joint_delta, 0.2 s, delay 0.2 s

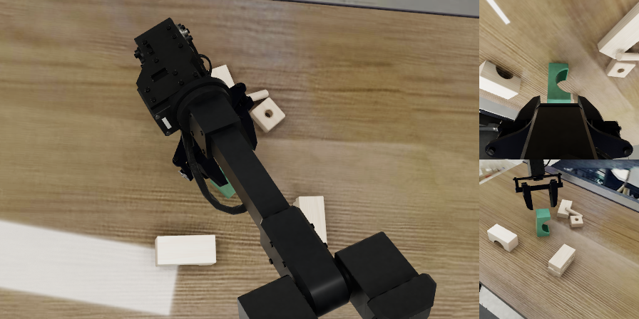R joints 22 33 -5 -16 93 -24, 309 75 73, -38 -46 -80, 77 -64 1, 43. Camera 150 199 725, 23 -20 -95, -4 -98 19

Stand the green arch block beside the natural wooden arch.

R562461564416461432501
